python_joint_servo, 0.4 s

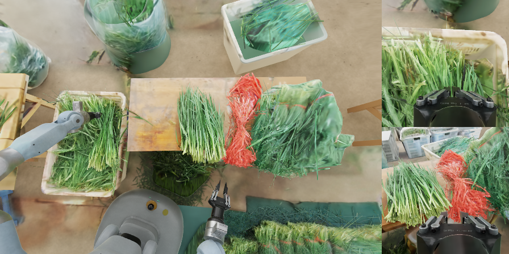R joints -78 23 38 134 91 -33 47, 472 -321 658, 79 0 -61, -1 -100 0, 26. L joints -34 -43 115 -61 -145 22 -17, 586 500 404, 31 13 -94, 34 -94 -1, 6. Camera 544 -134 1495, 15 5 -99, 35 -94 0
right.servo_j([-1.364, 0.393, 0.657, 2.332, 1.591, -0.576, 0.816])
right.gripper.move(0.026)
left.servo_j([-0.591, -0.757, 1.999, -1.071, -2.530, 0.389, -0.291])
left.gripper.move(0.006)

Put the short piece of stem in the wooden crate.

left.servo_j([-0.553, -0.776, 1.992, -1.036, -2.535, 0.374, -0.271])
left.gripper.move(0.000)
